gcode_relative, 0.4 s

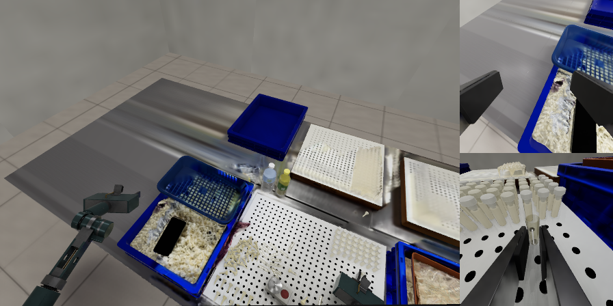R 346 -523 21, 69 -58 -44, -64 -76 0, 11. L 596 407 230, 74 1 -68, -2 -100 -3, 80. Base. Camera 106 0 982, 69 -1 -72, -1 -100 0

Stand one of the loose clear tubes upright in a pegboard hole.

T1 G91 G1 X0.0 Y0.0 Z0.0 A0.0 B0.0 C0.0 S34.8
